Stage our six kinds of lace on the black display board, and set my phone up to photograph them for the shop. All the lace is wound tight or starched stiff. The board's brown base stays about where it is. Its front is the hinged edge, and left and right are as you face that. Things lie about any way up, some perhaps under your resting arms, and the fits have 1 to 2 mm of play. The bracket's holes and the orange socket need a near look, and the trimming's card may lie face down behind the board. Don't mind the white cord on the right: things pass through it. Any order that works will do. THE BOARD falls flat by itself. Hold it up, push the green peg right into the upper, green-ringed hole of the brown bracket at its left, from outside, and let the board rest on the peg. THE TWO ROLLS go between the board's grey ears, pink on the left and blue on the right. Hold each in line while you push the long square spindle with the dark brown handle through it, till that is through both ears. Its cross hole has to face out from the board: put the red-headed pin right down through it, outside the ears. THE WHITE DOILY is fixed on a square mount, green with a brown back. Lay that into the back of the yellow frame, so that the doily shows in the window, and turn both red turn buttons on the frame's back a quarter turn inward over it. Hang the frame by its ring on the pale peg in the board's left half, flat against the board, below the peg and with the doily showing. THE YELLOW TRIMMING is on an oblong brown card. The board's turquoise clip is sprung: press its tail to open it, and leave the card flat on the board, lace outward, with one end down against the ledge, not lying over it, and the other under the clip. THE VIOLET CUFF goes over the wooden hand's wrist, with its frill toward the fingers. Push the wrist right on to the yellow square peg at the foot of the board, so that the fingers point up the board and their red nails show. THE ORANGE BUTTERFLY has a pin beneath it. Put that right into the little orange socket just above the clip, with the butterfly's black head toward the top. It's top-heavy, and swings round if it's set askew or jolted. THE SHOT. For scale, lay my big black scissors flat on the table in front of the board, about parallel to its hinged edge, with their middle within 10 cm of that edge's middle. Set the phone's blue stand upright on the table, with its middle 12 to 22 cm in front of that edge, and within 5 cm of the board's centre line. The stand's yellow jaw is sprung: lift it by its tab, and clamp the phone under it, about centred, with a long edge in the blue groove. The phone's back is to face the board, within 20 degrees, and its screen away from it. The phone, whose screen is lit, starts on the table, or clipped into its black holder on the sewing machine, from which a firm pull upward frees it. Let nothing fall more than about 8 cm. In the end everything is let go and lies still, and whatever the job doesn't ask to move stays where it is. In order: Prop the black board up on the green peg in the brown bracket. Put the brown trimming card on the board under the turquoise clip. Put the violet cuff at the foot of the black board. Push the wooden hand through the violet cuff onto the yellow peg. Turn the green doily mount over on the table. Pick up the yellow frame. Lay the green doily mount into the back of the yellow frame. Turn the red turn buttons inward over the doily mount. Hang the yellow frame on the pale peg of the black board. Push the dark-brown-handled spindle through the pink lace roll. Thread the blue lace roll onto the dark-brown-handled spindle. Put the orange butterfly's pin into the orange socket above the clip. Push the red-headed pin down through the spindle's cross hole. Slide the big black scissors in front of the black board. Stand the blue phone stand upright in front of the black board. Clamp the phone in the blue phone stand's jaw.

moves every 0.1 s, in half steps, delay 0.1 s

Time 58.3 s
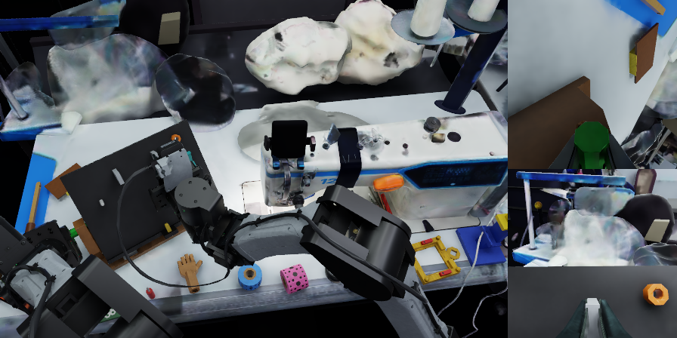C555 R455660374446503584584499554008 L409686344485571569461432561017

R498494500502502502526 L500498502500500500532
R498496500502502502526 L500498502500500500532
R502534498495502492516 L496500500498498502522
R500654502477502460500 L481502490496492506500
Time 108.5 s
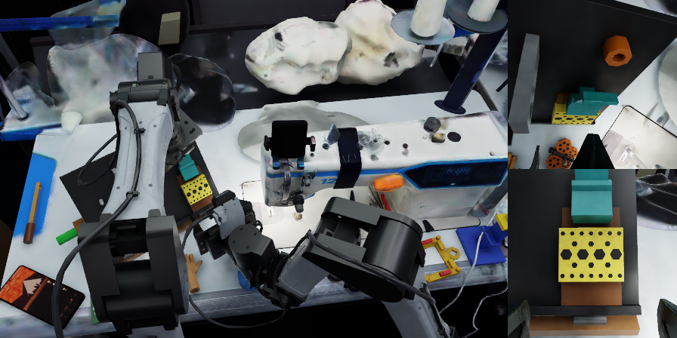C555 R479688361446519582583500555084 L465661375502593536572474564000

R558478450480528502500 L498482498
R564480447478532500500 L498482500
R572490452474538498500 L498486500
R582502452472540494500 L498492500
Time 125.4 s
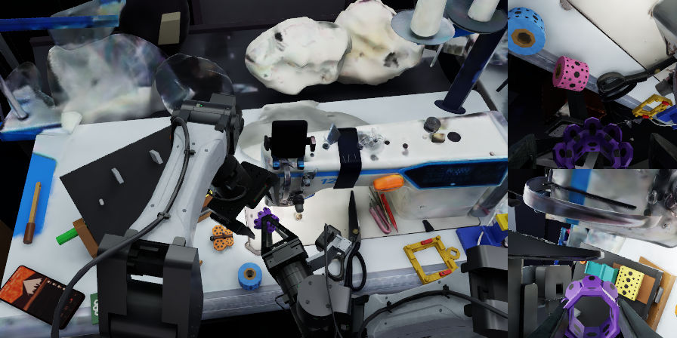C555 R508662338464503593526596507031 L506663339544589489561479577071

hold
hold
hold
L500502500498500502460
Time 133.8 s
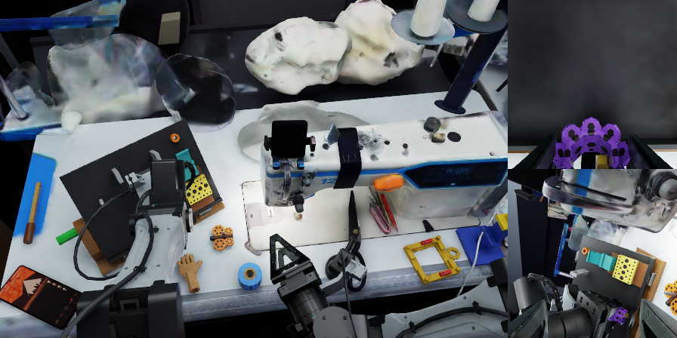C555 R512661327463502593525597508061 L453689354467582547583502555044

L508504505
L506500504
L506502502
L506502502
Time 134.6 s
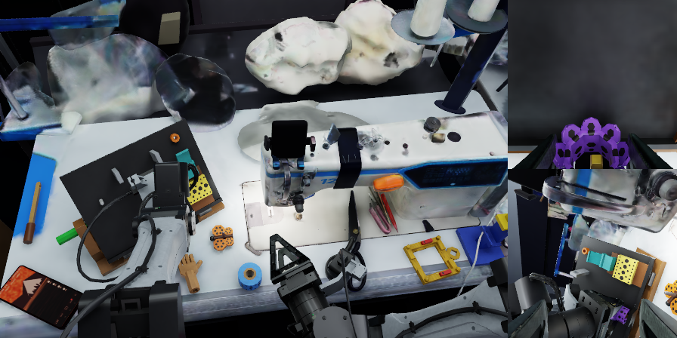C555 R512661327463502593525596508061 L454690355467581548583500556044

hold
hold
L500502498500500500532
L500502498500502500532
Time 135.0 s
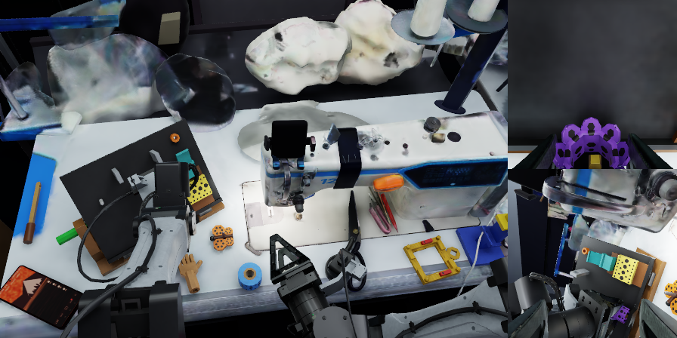C555 R512661327463502593525596508061 L454690355467581548583500556048

L500502498500500500523
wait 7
L502492496
L505486492
L509474487
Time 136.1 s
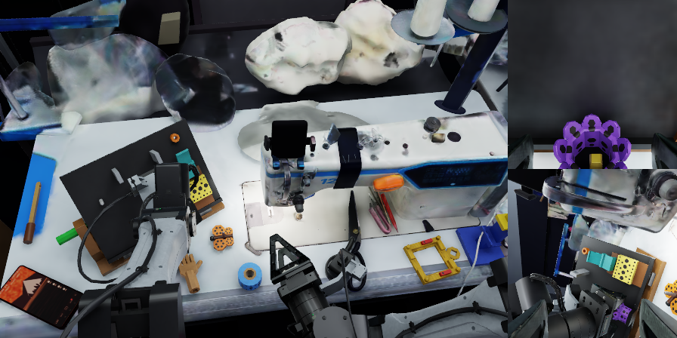C555 R512661327463502593525596508061 L454690354467581548583500556075

L512470479
L519460463494502500500
L524454452490502497500
L531472436479506492500
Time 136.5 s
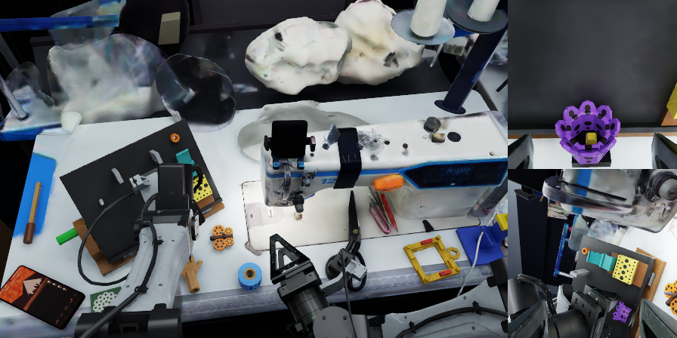C555 R512661327463502593525596508061 L457685352468581550584499555075

L534496426469510487500
L536522423459514485500
L542532421453518480500
L549524420454522478500
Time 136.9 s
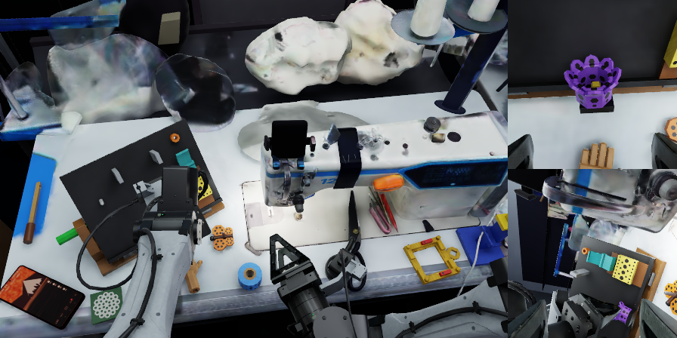C555 R512661327463502593525596508061 L461684342473587541586502551075

L551516420454524478500
L551510416458522479475
L545504417461520481475
L538500425467516483486
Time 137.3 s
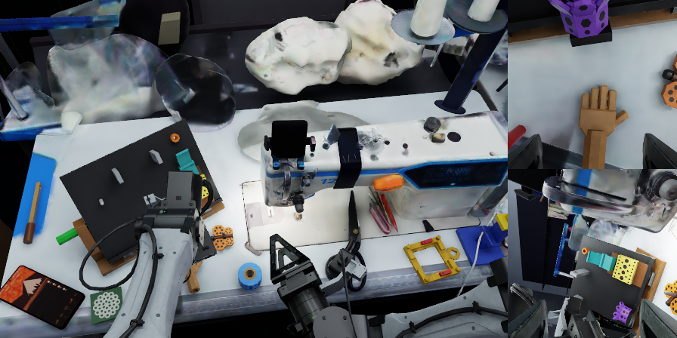C555 R512661327463502593525596508061 L467687332484595525590504543058

L528496446477512488500
L521506460483510491500
L516514469487508493500
L514520473487506493500
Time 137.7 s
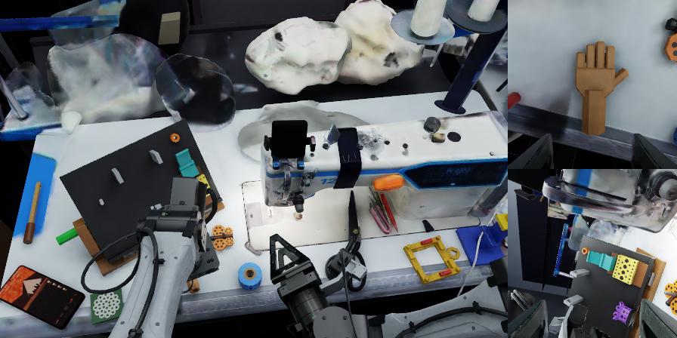C555 R512661327463502593525596508061 L470688326489598518592503538051

L512522471487506493500
L510518479491504493500
L507516485493504493500
L507516489492504495500
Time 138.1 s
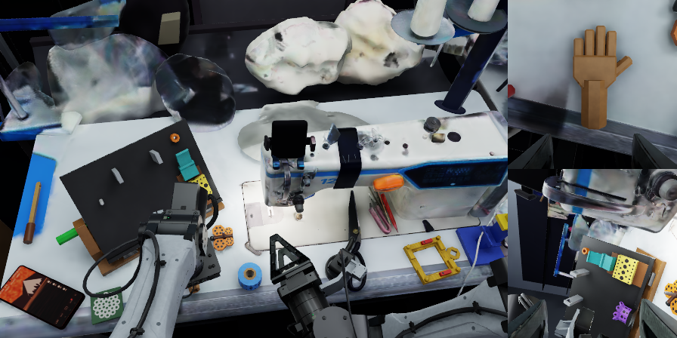C555 R512661327463502593525596508061 L471690323491598515593503537051

L505518492494504496500
L505518492494504496500
L503520490492502495500
L505516490492502495500
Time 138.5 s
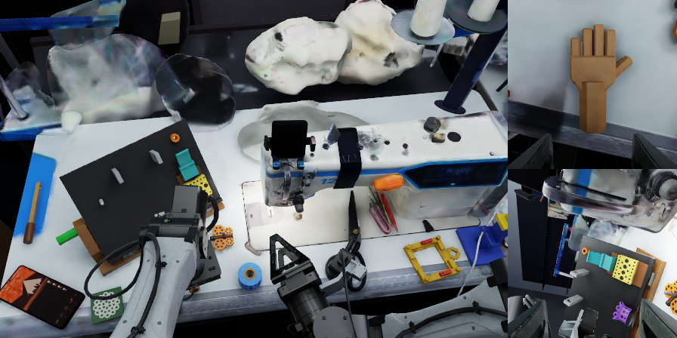C555 R512661327463502593525596508061 L471692323491598515593503536051

L505512490492502495500
L503510490492502495500
L503508488492502495500
L503508488492502495500
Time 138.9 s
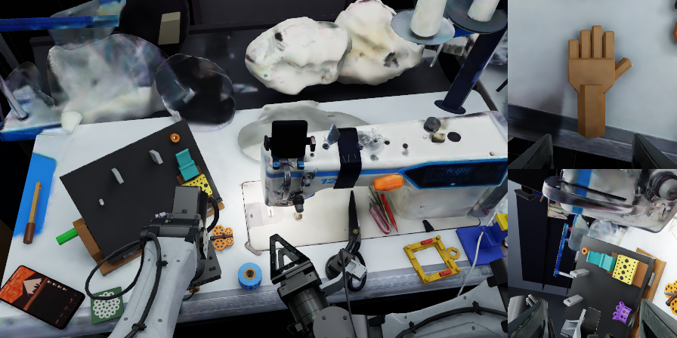C555 R512661327463502593525596508061 L471693324491598515593503535051

L503508486492502495500
L503508486492500497500
L501506488494500498500
L501502492
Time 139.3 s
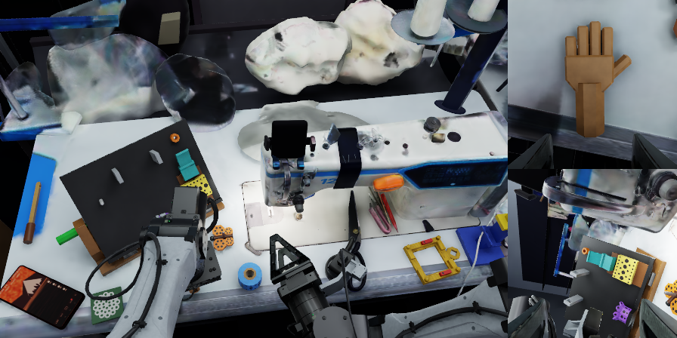C555 R512661327463502593525596508061 L471694323493599514594502535051

L500500494
L500500496
hold
hold
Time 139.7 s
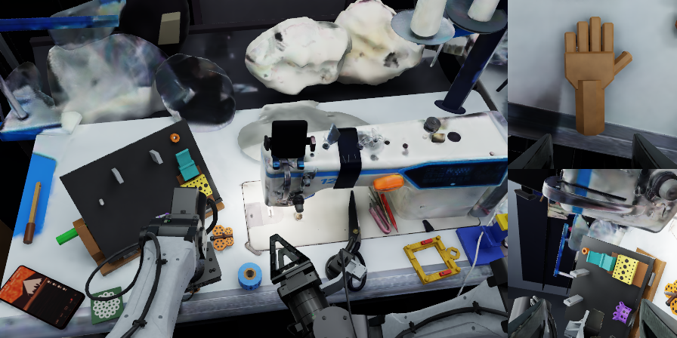C555 R512661327463502593525596508061 L472694323494599513594501535051

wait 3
L498510502
L498518502
L498528504
L497530510
L497528516
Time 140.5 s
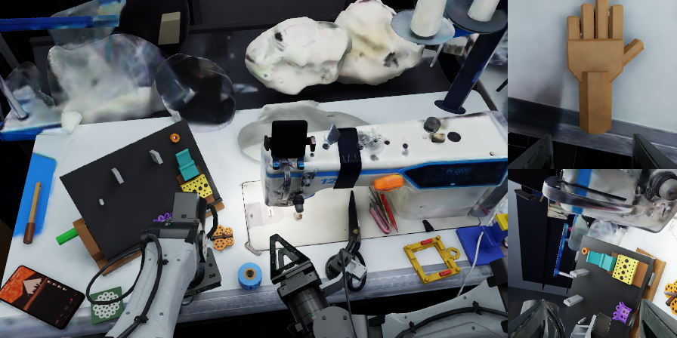C555 R512661327463502593525596508061 L471697321494599510594503535051

L497522518506500500500
L496518520
L498516520
L497518518
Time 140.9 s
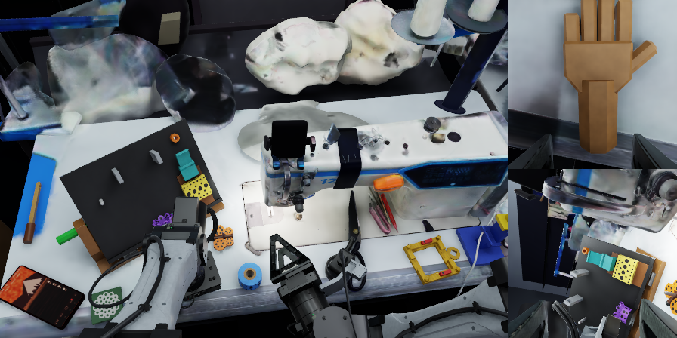C555 R512661327463502593525596508061 L471701321493599509594503535051

L497518516
L497514514
L499508514
L499502514
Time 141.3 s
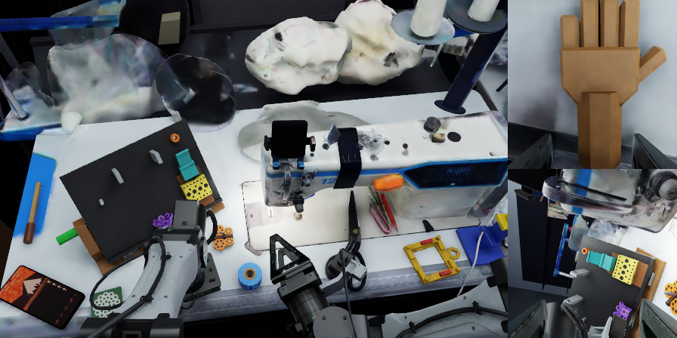C555 R512661327463502593525596508061 L471703321493599510594503535051

L499502514
L499500512
L499502510
L499500508
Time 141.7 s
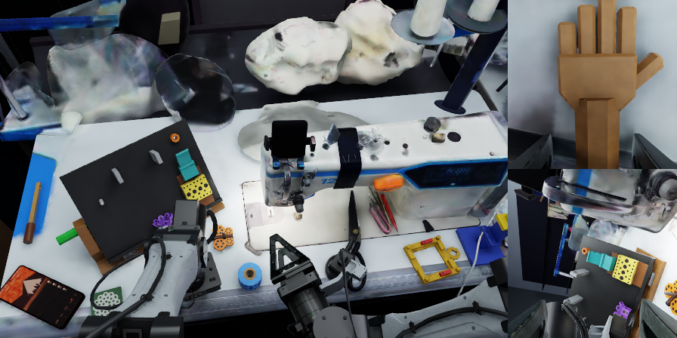C555 R512661327463502593525596508061 L471704322493599511594502535051

L500500506
hold
hold
hold
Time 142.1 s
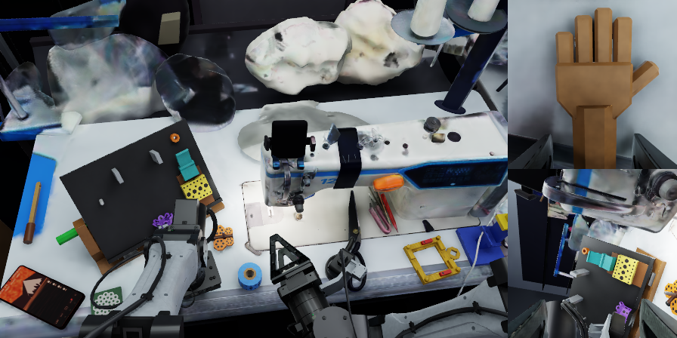C555 R512661327463502593525596508061 L471704323493599512594502535051

hold
L500500498498500500460
L500500498498500500460
L500500498498500500478
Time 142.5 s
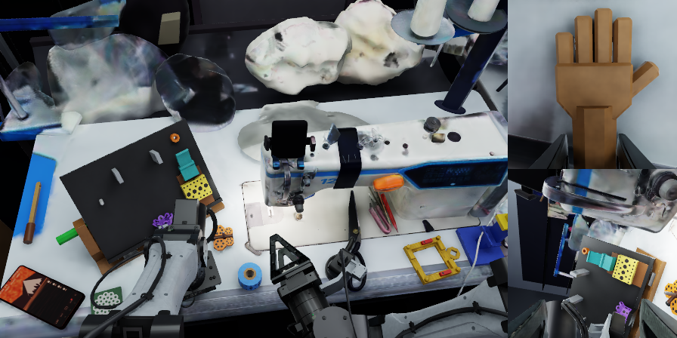C555 R512661327463502593525596508061 L471704323493599512594502535027

L500500498498500500489
L500500500498500500489
L500500500498500500489
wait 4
R500490506500494494517 L500490502
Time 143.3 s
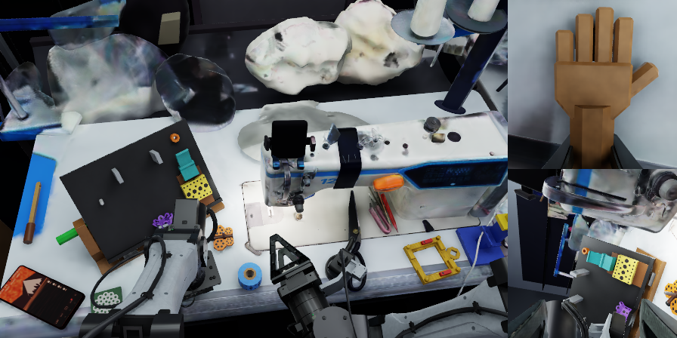C555 R512661327463502593525596508061 L471704323494599512594502535021

R499480510503488490517 L500480502
R501460518505476482509 L500464502
R496450520508466477500 L500450504
R492446519510456475500 L507426507510498497490
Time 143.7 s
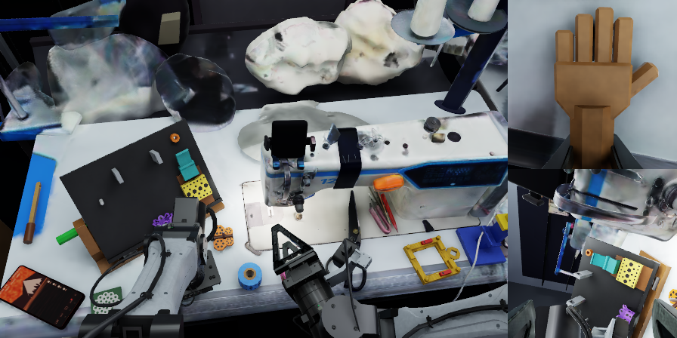C555 R514657330459502591527596510078 L471702323494599510594503535021

R485446511512450477500 L514408503517496491490
R480444502513446485500 L528406500526494482490
R481440492514444495500 L540412497532492474490
R483434485516444505500 L549428494533492468490
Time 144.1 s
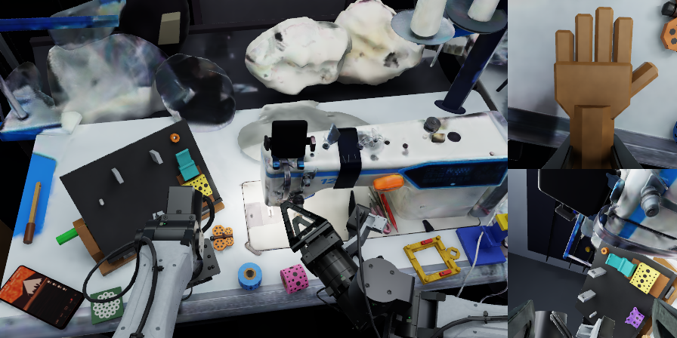C555 R517649335447500585530594519078 L472691325495598519593498535021

R488426479517442513500 L554436496535494465490
R490420473521442520500 L556442498535496461490
R495414467524444524500 L558448499535498459490
R499414460524442524500 L562450499536500457490
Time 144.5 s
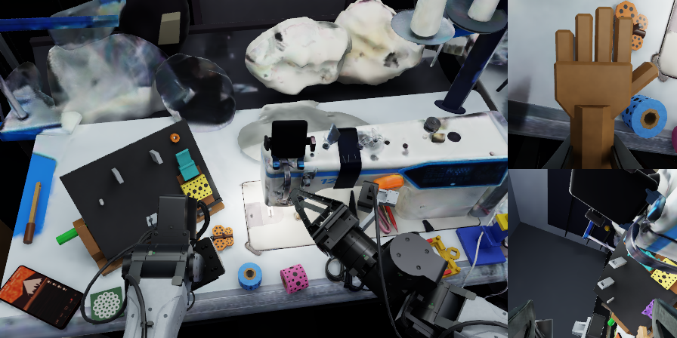C555 R519641338430492571521593531078 L478680323510592538590475536021

R506410454526442526500 L562448505538502455490
R514418451528444522500 L563442509538506455490
R514424445528442520500 L563438513540508455490
R519434441529442514500 L565432513540512453490
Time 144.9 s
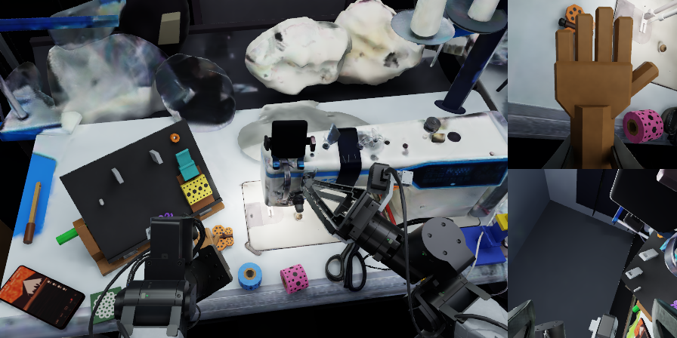C555 R523633338419480556506591541078 L486673322527580553583452530021

R523444438527444508500 L565432513540514453490
R525466438522444496500 L567426511542518453490
R529474436521446488500 L567422511542520453490
R521482437520450478500 L567418511542522453490
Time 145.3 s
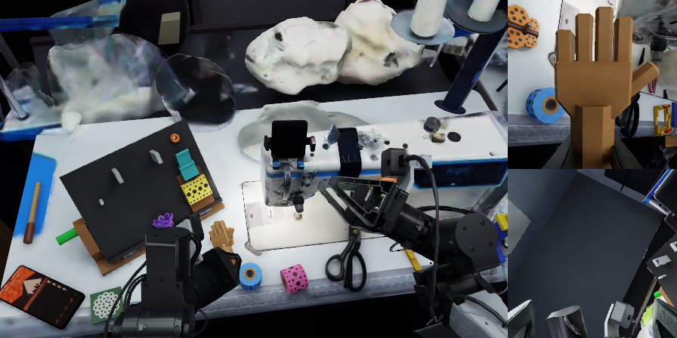C555 R529627335411473537494587549078 L493667322544564563572433518021

R511486439518456471500 L567414509544524453490
R496480446518466477500 L568410505544530455490
R491478457515476485500 L568406503544532455490
R490482471511486493500 L568400501546536457490
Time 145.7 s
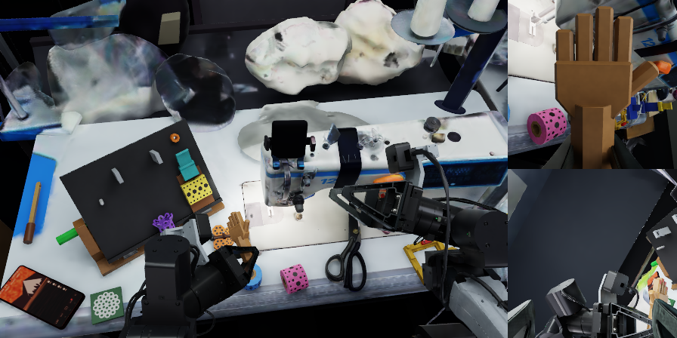C555 R532627331404482521495586551078 L501660323560544566558418502021

R491484483508492497500 L570398498546538457490
R491482489506496498500 L569394493547540460490
R491480493506498498500 L567392491547542462490
R494480494506500500500 L565394491547542466490
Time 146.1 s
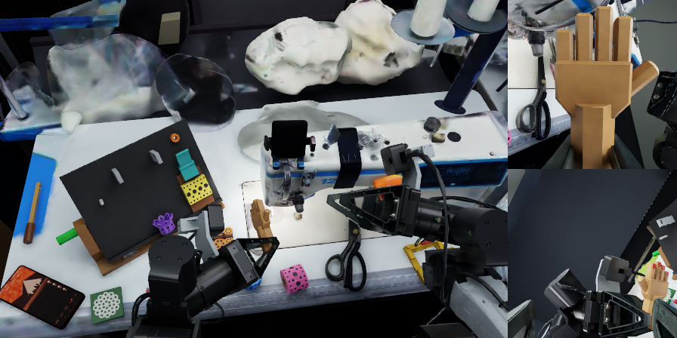C555 R530628329403485516495586551078 L510652324576523560541410483021

R496482496506500500500 L561398489545542467490
R498482500506502502500 L545412486540532475490
R498482500506502502500 L538416481538530479490
R498480498506502502500 L532420478537526483490
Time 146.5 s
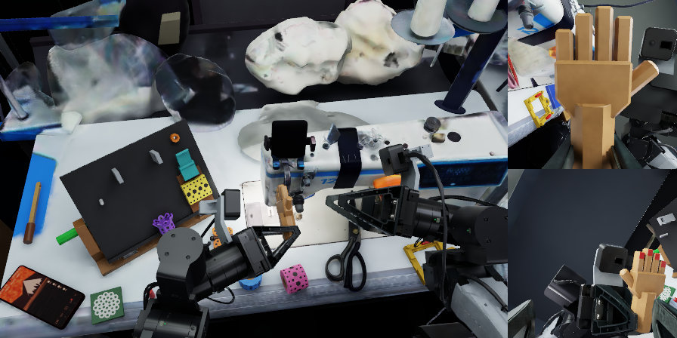C555 R530628328402485515495586552078 L518644325587507549525409468021

R500482500506502502500 L532430478533526485490
R502484500506502502500 L528438478531524486490
R502492502 L524442478529520488490
R500494502 L520444478527518488490
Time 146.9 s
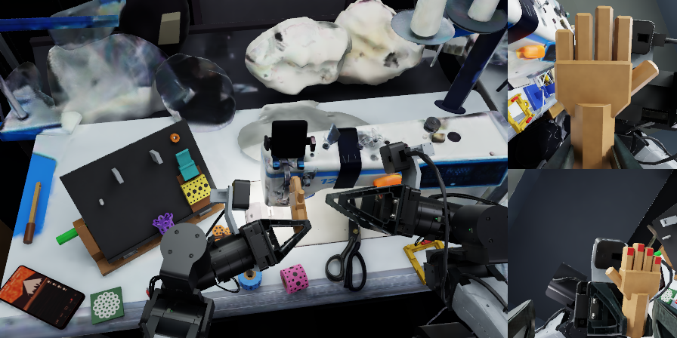C555 R530626328402485515495584554078 L521639325591498541517410459021

R500496500 L518446477527516490490
L518450479525516490490
L518450479525516492490
L516452479523514492490
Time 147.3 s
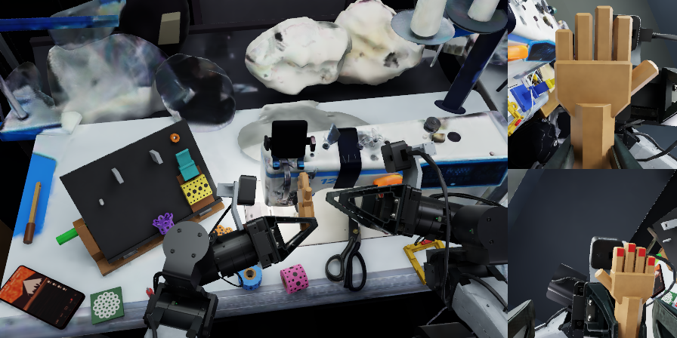C555 R530625328403484516495584555078 L524636324593494536512412455021

L510454479523510494490
L508454479521508494490
L506458480521508494490
L505460482519506493490
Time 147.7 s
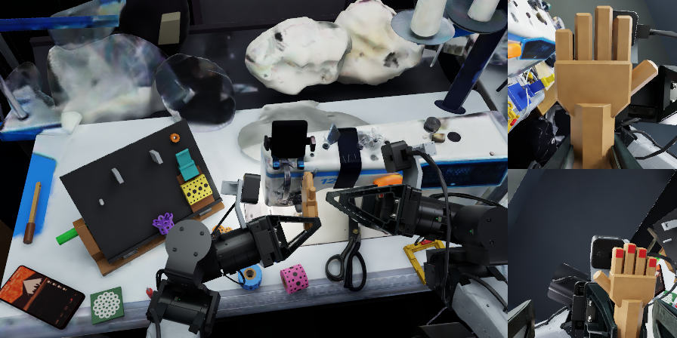C555 R530625328403484516495583555078 L525636324594493533510412454021

L505460482518506495490
L503466484514504495490
L503476492510504497490
L500484494508502499490
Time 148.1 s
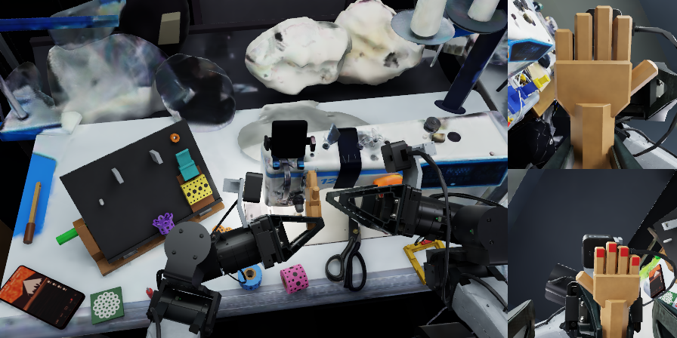C555 R530625328403484516495583555078 L525633323595490530507414449021

L500492498
hold
hold
hold
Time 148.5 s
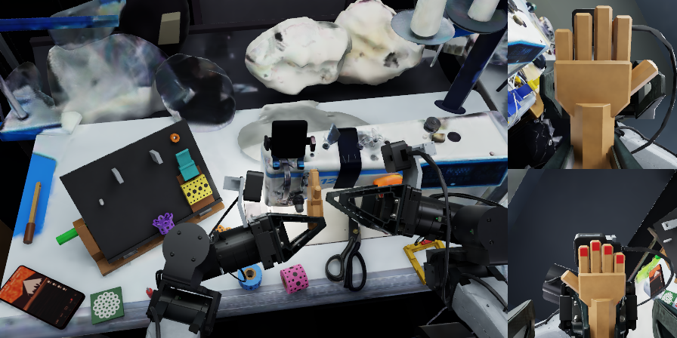C555 R530625328403484515495584555078 L526631322595488529506416446021

hold
R492498503
R482496505
R475494508
R473494514
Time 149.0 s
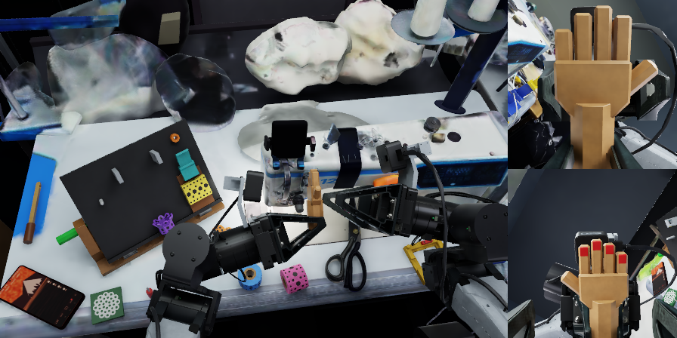C555 R528625327402484513494584554078 L526631322595488529506416446021

R483498515502506500500
R485500517502508498500
R487500517502508498500
R485496513502506498500
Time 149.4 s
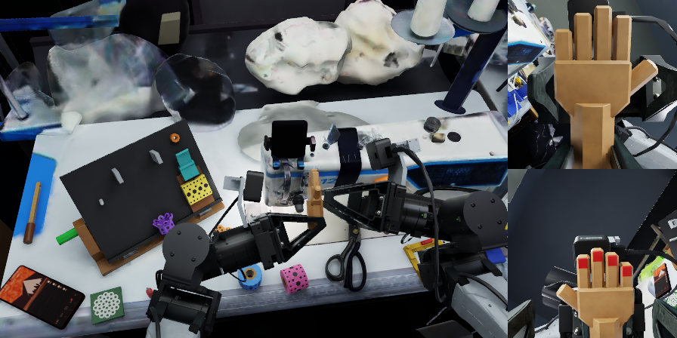C555 R524624328402484514494584554078 L526631322595488529506416446021

R485496513
R485498513
R483498513
R487496509
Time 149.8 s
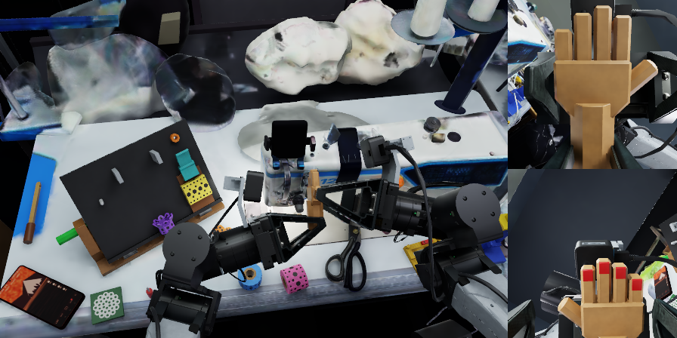C555 R522623328402484514494584554078 L526631322595489529506416446021

R493498509
R499498508
R500500506
R500498504
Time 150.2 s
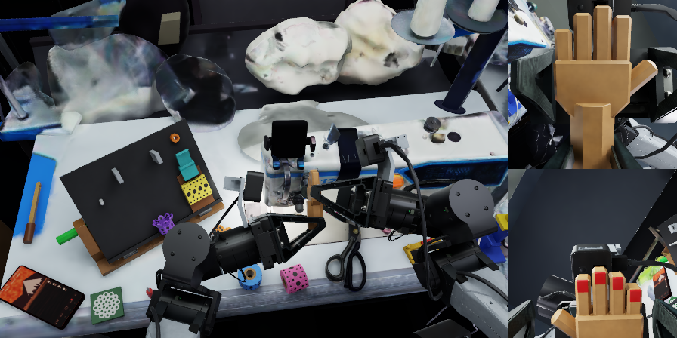C555 R520623330402484516495584553078 L526631322595489529506416446021

R500496502
hold
hold
hold
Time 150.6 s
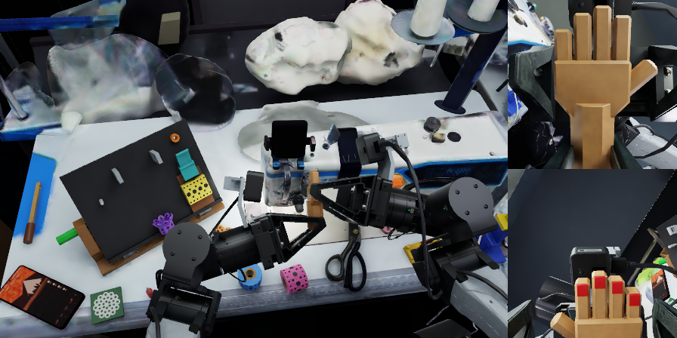C555 R520623330403484516495584554078 L526631322595489529506416446021

hold
hold
hold
R500500500502498500460
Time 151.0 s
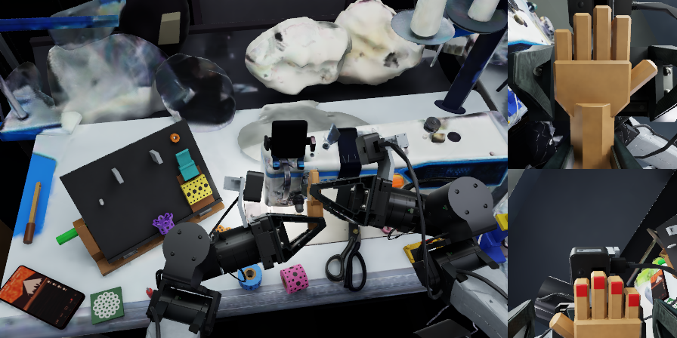C555 R520623330403485516496584555078 L526631322595489529506416446021

R500500500502500500460
R500500500502500502476
R502498498502500502488
R502500498502500502488
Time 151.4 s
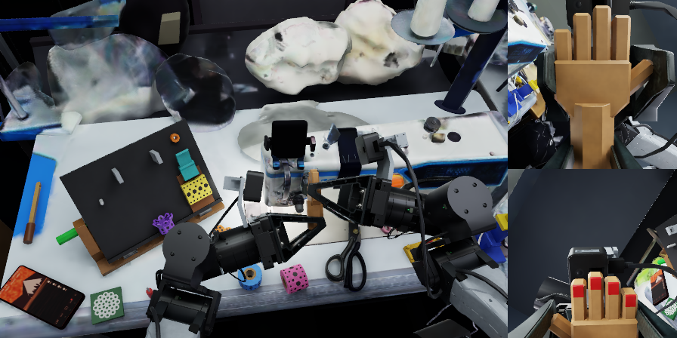C555 R520623331402485516496584554049 L525631322595489529506416446021

R502500498502500500488
hold
hold
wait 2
L500500500498500500532
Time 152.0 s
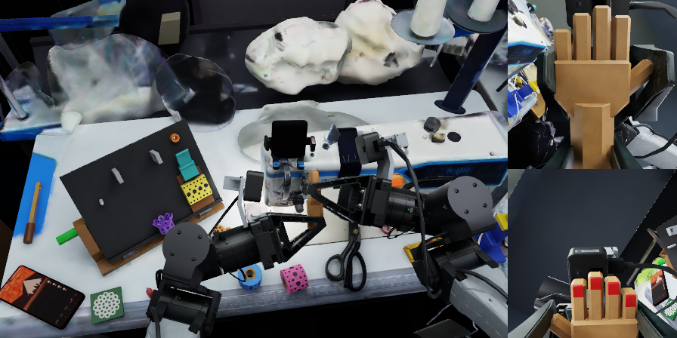C555 R520623331403484516496584555049 L525631322595489529506416446021

L500500500498500500532
L500500500498500500522
R498506500
R498508500
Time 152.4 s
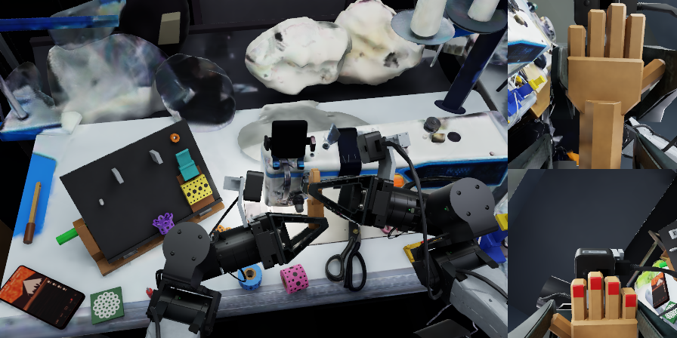C555 R520622330403483515495582557049 L526631322595489529506416447052

R498510502
R500510502 L486500495
R500508502 L473502492
R500506502 L447508482
L430518472
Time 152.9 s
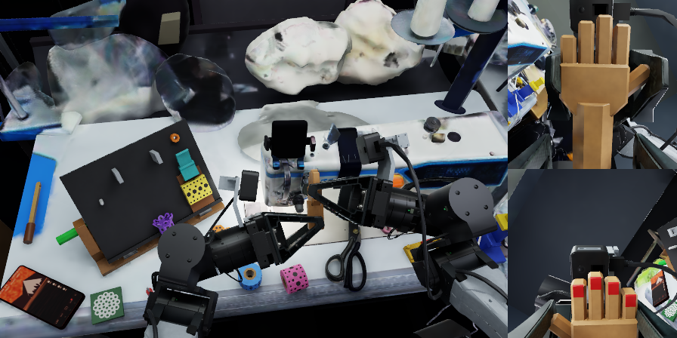C555 R520623330403484516495583556049 L523630322595488530507416447052

L450522472498506502500
L480516470500512502500
L504508472502514502500
L493520491498502502500
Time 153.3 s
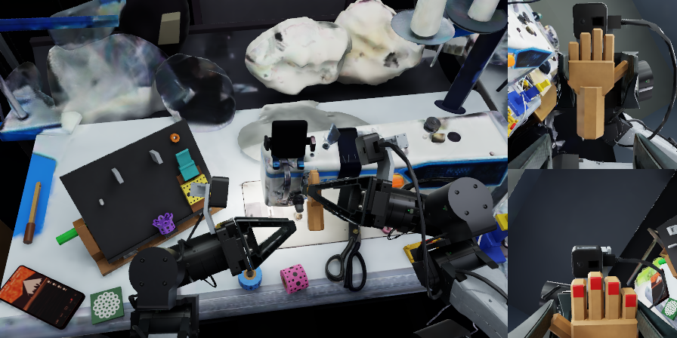C555 R520623330402484515495583555049 L514630320594488532507416446052

L477534508494490504500
L459550531488480505500
L448558544485472507500
L450562546483474507500
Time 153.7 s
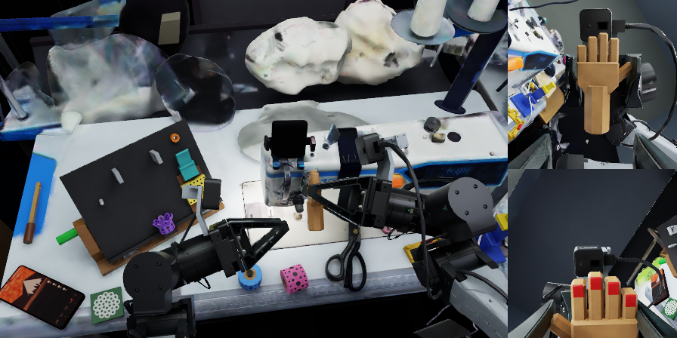C555 R520623330402484515495583555049 L510632322592489538512416447052

R492504503502502498490 L446570544481472509500
R483508507502504494490 L442574544479472508500
R481512511505506492490 L443572540481474509500
R464518519509512487490 L441570533483474511500
